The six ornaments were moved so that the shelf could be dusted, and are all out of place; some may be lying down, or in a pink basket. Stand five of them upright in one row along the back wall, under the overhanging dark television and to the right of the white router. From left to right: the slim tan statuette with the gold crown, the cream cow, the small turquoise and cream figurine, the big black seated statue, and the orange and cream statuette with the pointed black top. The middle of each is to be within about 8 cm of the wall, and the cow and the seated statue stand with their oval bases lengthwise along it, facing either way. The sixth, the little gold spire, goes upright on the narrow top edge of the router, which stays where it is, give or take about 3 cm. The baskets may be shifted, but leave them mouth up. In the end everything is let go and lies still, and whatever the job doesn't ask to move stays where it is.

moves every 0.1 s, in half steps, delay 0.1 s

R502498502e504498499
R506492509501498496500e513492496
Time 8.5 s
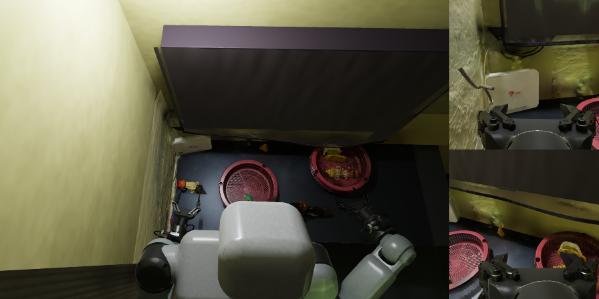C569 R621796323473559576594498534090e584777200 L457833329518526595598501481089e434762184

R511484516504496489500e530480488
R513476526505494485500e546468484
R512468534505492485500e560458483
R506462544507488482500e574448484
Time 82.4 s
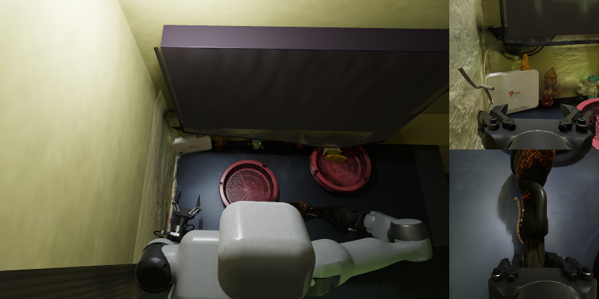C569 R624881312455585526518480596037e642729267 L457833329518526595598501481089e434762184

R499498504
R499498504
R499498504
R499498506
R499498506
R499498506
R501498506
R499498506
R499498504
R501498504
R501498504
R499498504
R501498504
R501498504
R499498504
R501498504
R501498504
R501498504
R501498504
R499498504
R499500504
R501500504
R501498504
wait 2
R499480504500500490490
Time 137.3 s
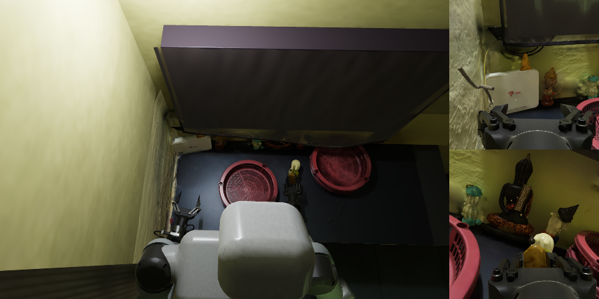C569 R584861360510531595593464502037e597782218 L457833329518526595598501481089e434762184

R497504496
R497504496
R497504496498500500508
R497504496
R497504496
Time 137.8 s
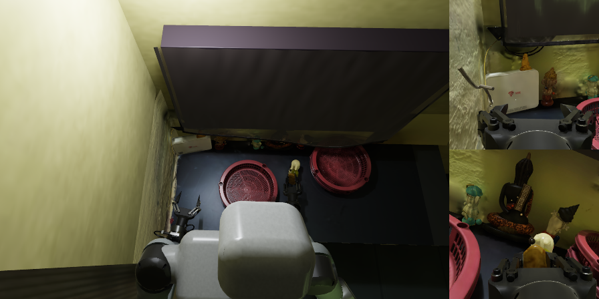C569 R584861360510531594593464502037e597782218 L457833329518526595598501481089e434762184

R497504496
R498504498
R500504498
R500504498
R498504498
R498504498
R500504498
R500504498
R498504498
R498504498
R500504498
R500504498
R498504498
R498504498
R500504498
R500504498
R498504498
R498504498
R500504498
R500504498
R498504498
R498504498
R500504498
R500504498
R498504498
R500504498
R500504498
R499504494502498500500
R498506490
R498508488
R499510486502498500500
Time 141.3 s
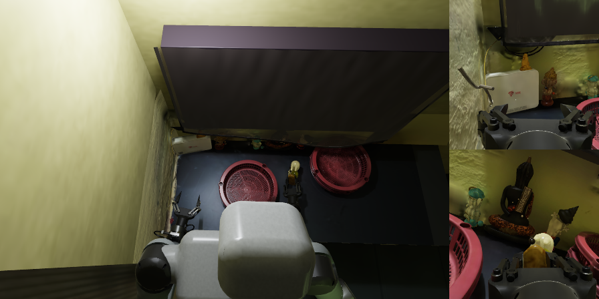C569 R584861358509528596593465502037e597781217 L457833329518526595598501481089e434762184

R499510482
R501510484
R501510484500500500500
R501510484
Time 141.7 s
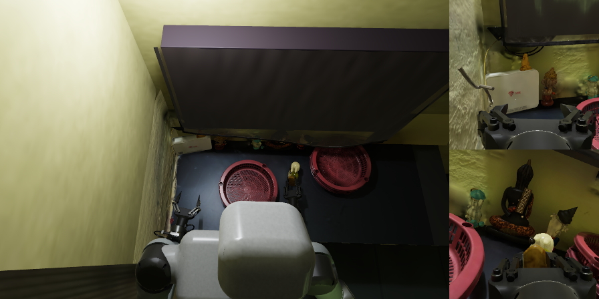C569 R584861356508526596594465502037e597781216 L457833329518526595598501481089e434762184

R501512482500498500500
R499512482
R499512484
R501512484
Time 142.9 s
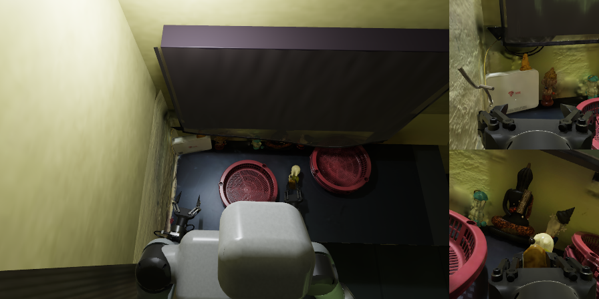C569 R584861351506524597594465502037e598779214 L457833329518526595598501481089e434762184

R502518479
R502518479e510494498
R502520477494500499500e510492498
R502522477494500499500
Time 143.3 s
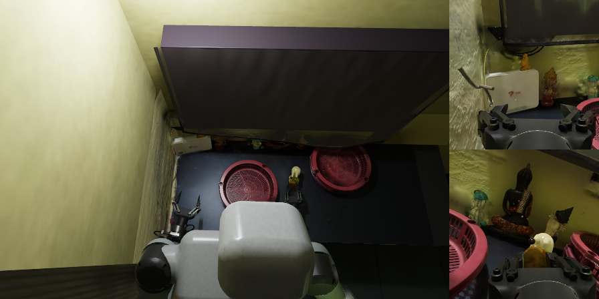C569 R584861349506523597594465502037e599779213 L457833329518526595598501481089e434762184

R503520481494500499500
R501520484494500499500
R499520484494500499500
R499520486
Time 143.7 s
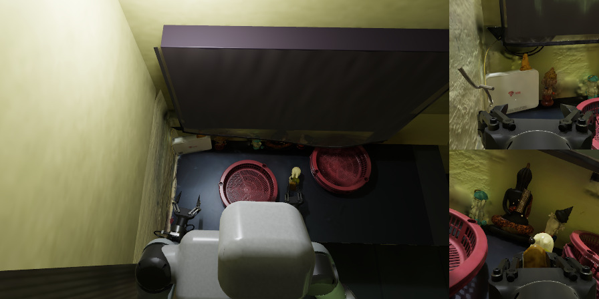C569 R585861349506524597594465502037e599779214 L457833329518526595598501481089e434762184

R499520486
R499520486
R499520486
R499520486
R499514508504498499500
R498506533516496497500
R499504553518494497500
R501502559516496497500
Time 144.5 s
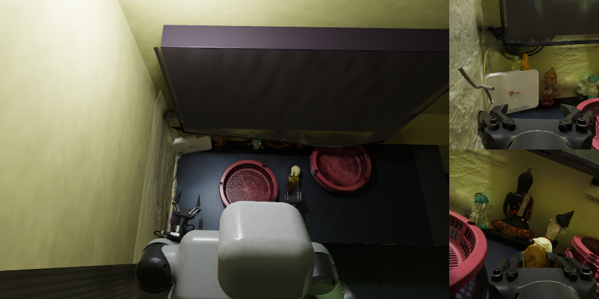C569 R584861352504517598593464502037e598781217 L457833329518526595598501481089e434762184

R500500547512498498500
R501504538510498500508e494518546
R500506533508498501500e496514543
R500500500500500500500
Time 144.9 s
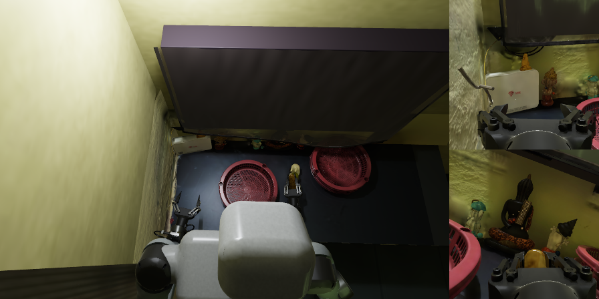C569 R584861361502508600593463501034e595786226 L457833329518526595598501481089e434762184

R500500500500500500500
R498504500500498500508
R503504506
hold
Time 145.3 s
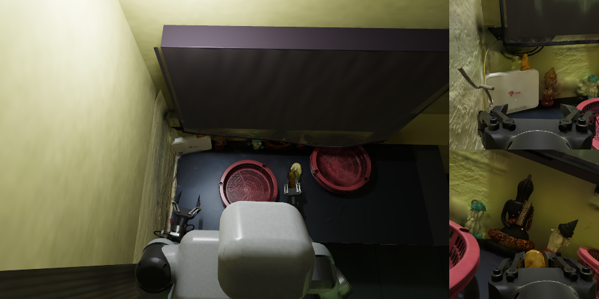C569 R584861362501508600593463502032e595786228 L457833329518526595598501481089e434762184

R502502500500500500508
hold
hold
R500502502500500500508
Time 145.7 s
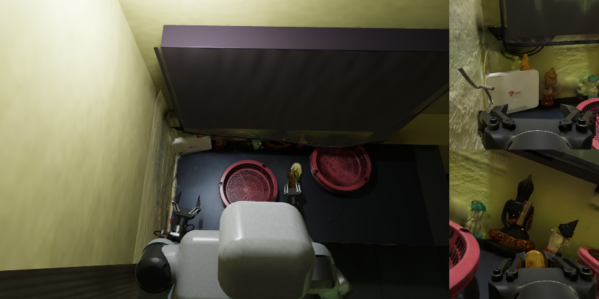C569 R584861362501508600593463502031e595786228 L457833329518526595598501481089e434762184

R500500502
R500500500
hold
hold
R508500501496502501535
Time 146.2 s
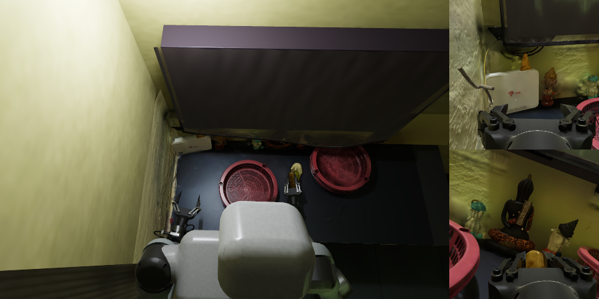C569 R584862362501508600593463502030e596786228 L457833329518526595598501481089e434762184

R517498503494504499535
R519496503486506499525
R516500501476510500507
R506498499472512501500
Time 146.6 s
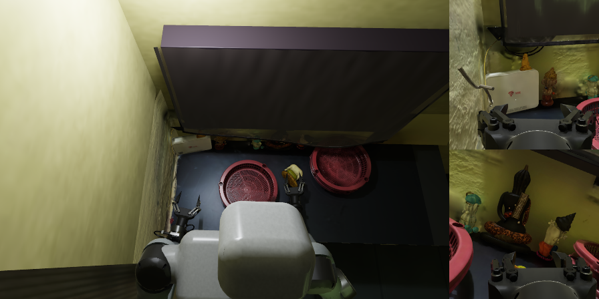C569 R587863362506517598593463501064e598784226 L457833329518526595598501481089e434762184

R500498498469512499500
R498500498467512500500e521484492
R498498502468512502500e519490503
R496498503469512499500
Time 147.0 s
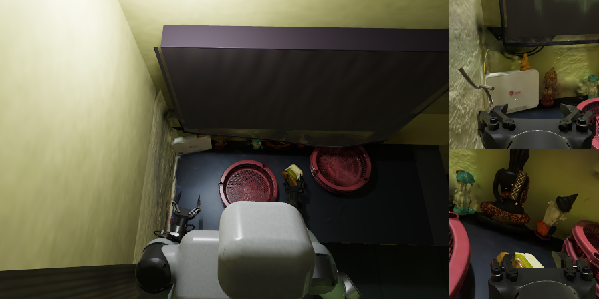C569 R589866361515541590593463501064e601781222 L457833329518526595598501481089e434762184

R497496505469512499500
R497496509470514501500
R498494511470514501500
R496496511470514501500
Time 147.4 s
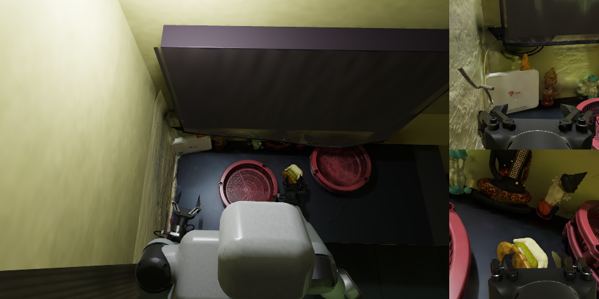C569 R589868359524563574593463502064e601782226 L457833329518526595598501481089e434762184

R496496513472514501500e490520557
R496496513470514501500e550490605
R497496515469512499500
R510490521468508494500
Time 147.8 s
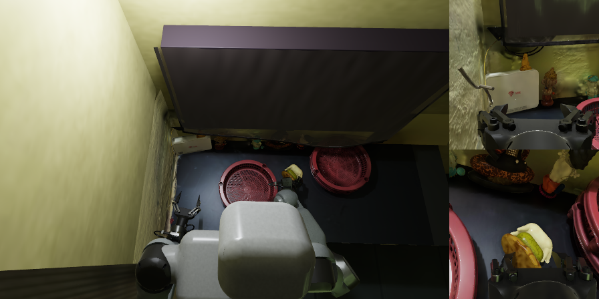C569 R587871358529580553594466500064e604783240 L457833329518526595598501481089e434762184

R518494519468508492500e570432670
R520488523468510492500
R518484523470510493500
R511484525471512495500
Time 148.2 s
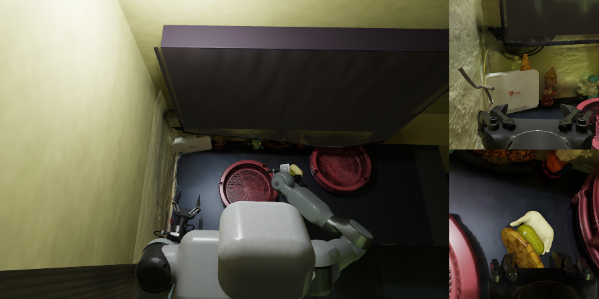C569 R588872357534590527594465501064e615772271 L457833329518526595598501481089e434762184

R512486522469512496500e492426636
R509486525485506497500e493448587
R512482530
R505498505
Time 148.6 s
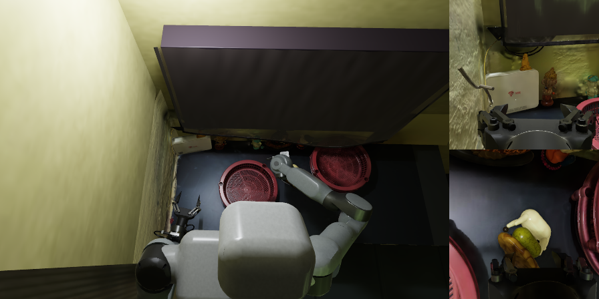C569 R588870359536593510593464501064e615761291 L457833329518526595598501481089e434762184

hold
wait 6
R495482497504494497500
R488464490509486496500
R491478483516476497500e541460489
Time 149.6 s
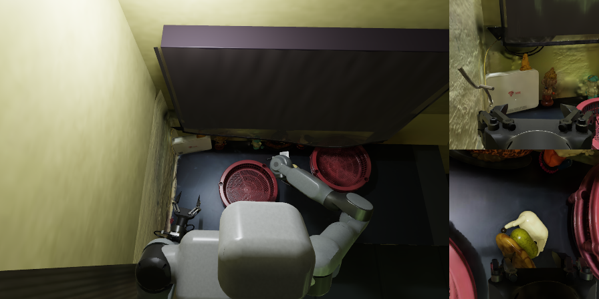C569 R589868359538592513592462502064e617760290 L457833329518526595598501481089e434762184

R502502475520470496500e546454486
R515508473521468492500
R513508471521468494500
R510512464519468494500
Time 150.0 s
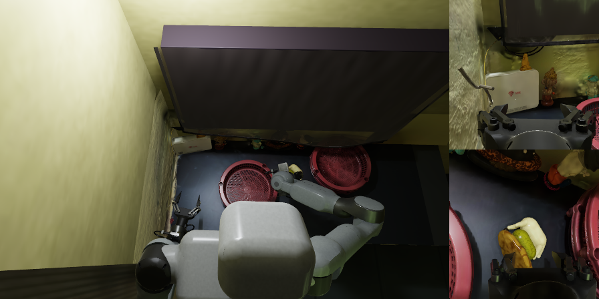C569 R588866358535586536589457514064e624753286 L457833329518526595598501481089e434762184

R511514461517470495500e530474474
R508514464517470495500e525476479
R511510472521468492500
R511510470521468494500
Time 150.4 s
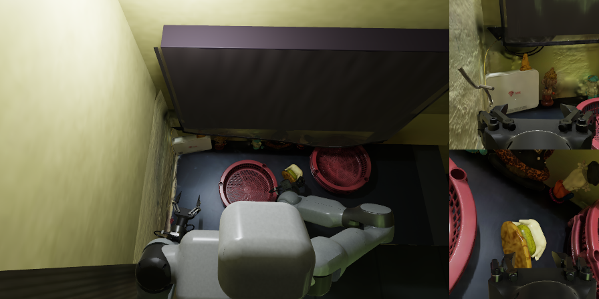C569 R590867354528577558583450526064e630749281 L457833329518526595598501481089e434762184

R511516461517470495500
R514514467519472492500
R515514471519470492500
R515516469519470492500
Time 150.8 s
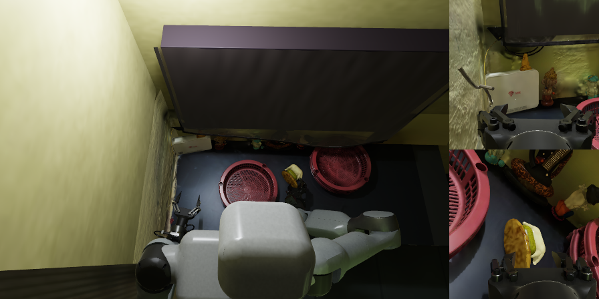C569 R590868351515564575574442535064e632748276 L457833329518526595598501481089e434762184

R517514470519470492500
R515514469521470492500
R517512470521470492500
R513514471519472492500
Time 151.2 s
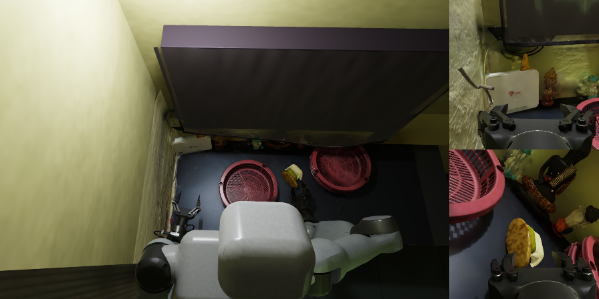C569 R592869346496548587561432541064e632750273 L457833329518526595598501481089e434762184

R510512476515478495500
R507510481511482496500
R504512489509486496500
R501514496508490497500
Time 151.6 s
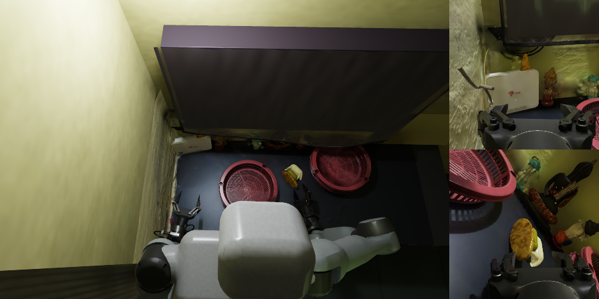C569 R594870344486540590553426541064e631753272 L457833329518526595598501481089e434762184

R497516496506492499500
R497514496506492499500
R499512496504494499500
R497508496
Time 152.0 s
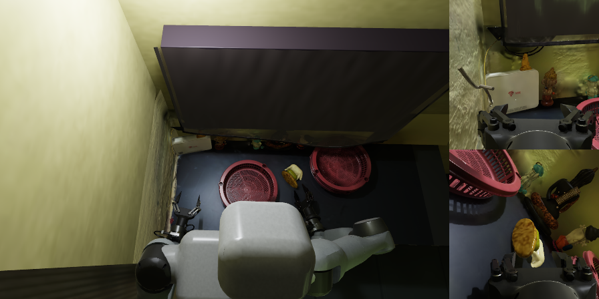C569 R594872344480536591550424541064e629756272 L457833329518526595598501481089e434762184

R495504497
R497502496
R497502496
hold
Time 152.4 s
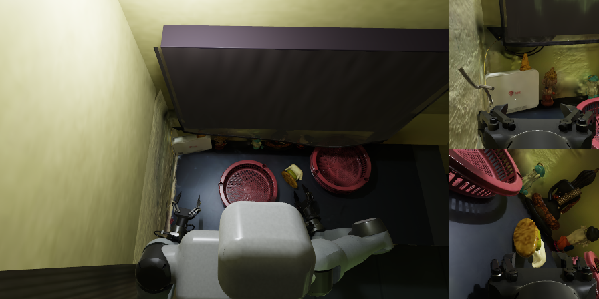C569 R594872344480536591550424541064e628757272 L457833329518526595598501481089e434762184

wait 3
R499510514500502500500
R499520527500504498500
R496514523
R494508523
R499506527500502500500
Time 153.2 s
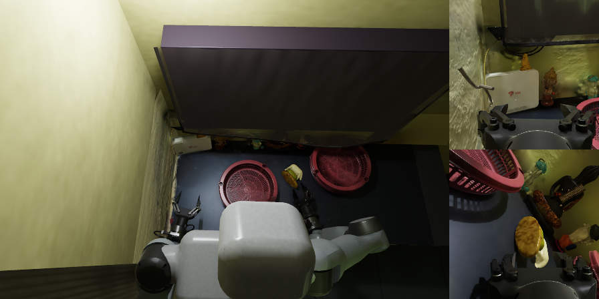C569 R593875347481536591550423541064e626760273 L457833329518526595598501481089e434762184

R497502531
R496500525
R498500521
R497498517
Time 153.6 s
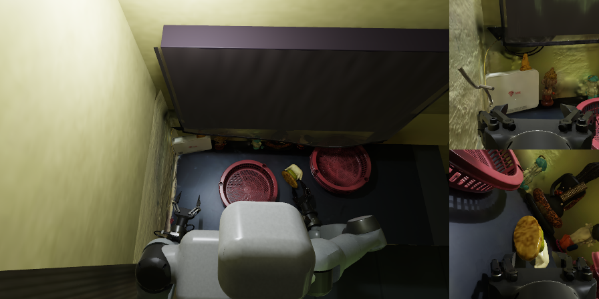C569 R593876351482536591550423540064e625760274 L457833329518526595598501481089e434762184

R497498517
R499498516
R499498516
R499498516
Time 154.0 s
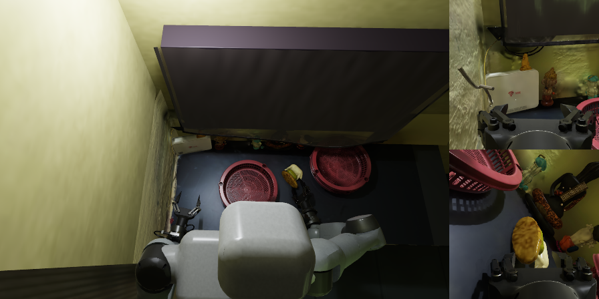C569 R592876353482536591550423540064e624761275 L457833329518526595598501481089e434762184

R500498512
R499498508
R501498504
R501498504
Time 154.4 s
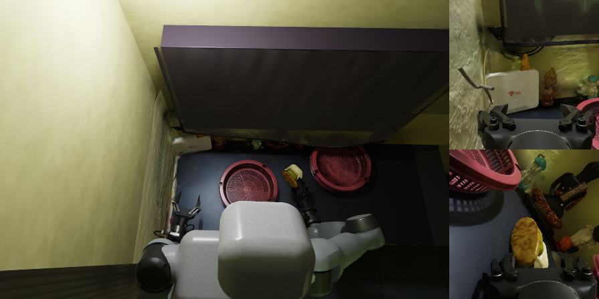C569 R592876354482536591550423540064e624761276 L457833329518526595598501481089e434762184

R501498506
R501498506
R501498504
R501498504
R501498504
R501498504
R501498504
R501498504
R501498504
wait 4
R500502500
R500506500
R499506504
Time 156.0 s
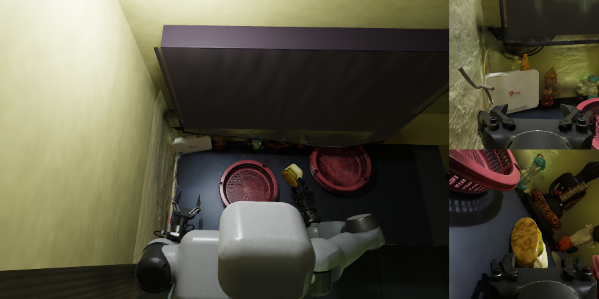C569 R592876355482536592550423540064e624761276 L457833329518526595598501481089e434762184

R497504507
R497504505
R497504507
R497504507
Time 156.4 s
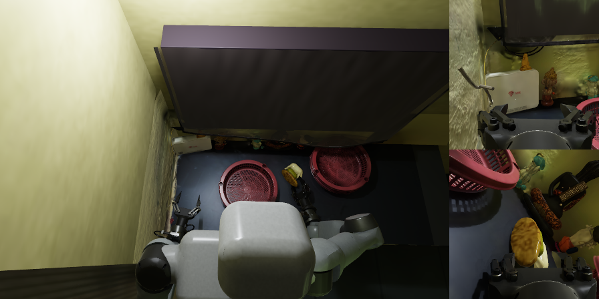C569 R592877356482536592550423540064e623761276 L457833329518526595598501481089e434762184

R497504505
R498504500
R500504498
R500504498
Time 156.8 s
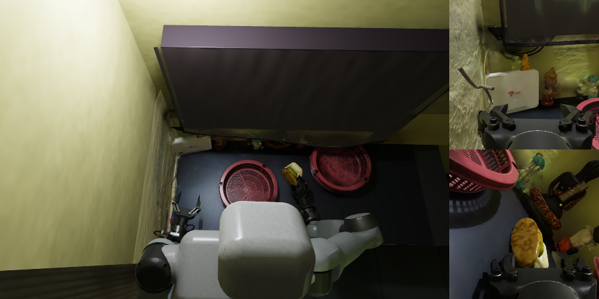C569 R592877357482536592550423539064e623762277 L457833329518526595598501481089e434762184

R500504498
R500504498
R500504498
R500504498
R500504498
R499504496500500500460
R499504496500500500460
R500500498500502500460
R500498498500502500460
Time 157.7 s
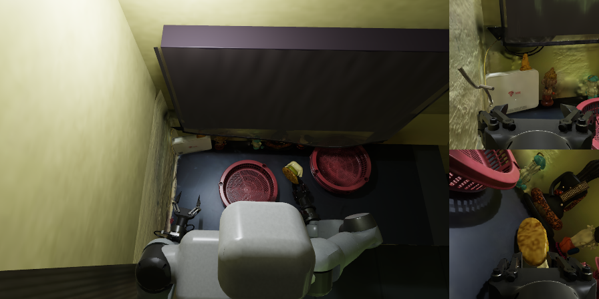C569 R592877357482536592550423540040e623762277 L457833329518526595598501481089e434762184

R500500498500500500460
R500500498500500500460
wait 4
R500482498504494489490
R500466498508490478490
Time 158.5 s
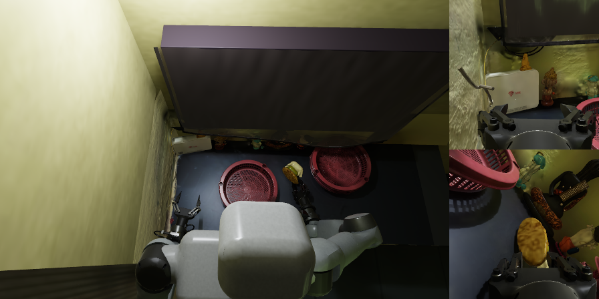C569 R591877357483536592549422540040e623762277 L457833329518526595598501481089e434762184

R503464506511488474490
R504468509511486470490
R500476510510484468490
R500476510511484470490
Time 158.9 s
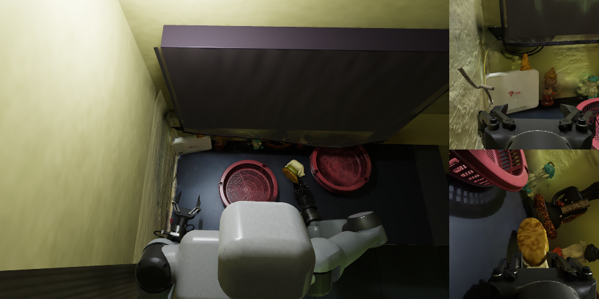C569 R591871357481534592524411538040e625758278 L457833329518526595598501481089e434762184

R500480510511484470490
R502480510509484470490
R500482510508484468490
R500482512510484468490
